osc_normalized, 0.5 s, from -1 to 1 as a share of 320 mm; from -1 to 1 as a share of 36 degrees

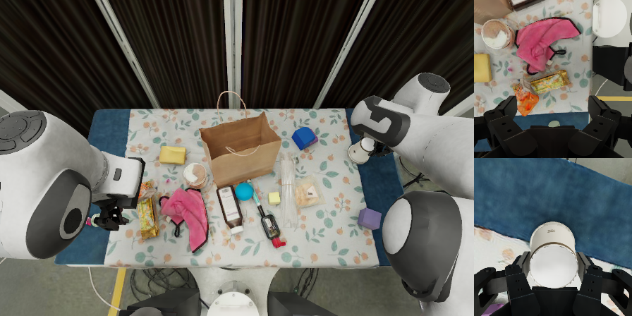R 597 -444 87, 1 -1 -100, -94 -33 0, 54. L 325 247 298, -2 0 -100, -100 0 2, 85. Camera 198 -21 880, 39 3 -92, 4 -100 -1

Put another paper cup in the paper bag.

[0.000, 0.007, 0.244, 0.000, 0.000, 0.000, -0.27, 0.000, 0.000, 0.000, 0.000, 0.000, 0.000, -1.00]
